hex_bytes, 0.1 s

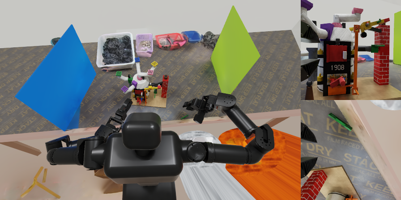R 241 1061 542, -45 83 33, -80 -54 27, 26. L -158 1038 578, 43 1 90, 0 100 -1, 31. Camera 1178, -1 87 49, 100 1 0

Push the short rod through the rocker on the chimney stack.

8087D381386C8438BCB62800800800800800800AA5
